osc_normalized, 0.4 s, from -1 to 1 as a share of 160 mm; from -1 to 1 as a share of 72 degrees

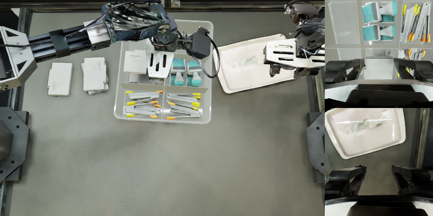R 163 -286 127, 0 -1 -100, -6 -100 1, 49. L 205 22 96, 2 -1 -100, -100 6 -2, 59. Camera -120 -1 850, 26 2 -97, 1 -100 -1

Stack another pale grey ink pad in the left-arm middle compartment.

[0.000, 0.000, 0.000, 0.000, 0.000, 0.000, -0.54, -0.012, 0.027, -0.128, -0.184, 0.013, -0.003, -0.09]
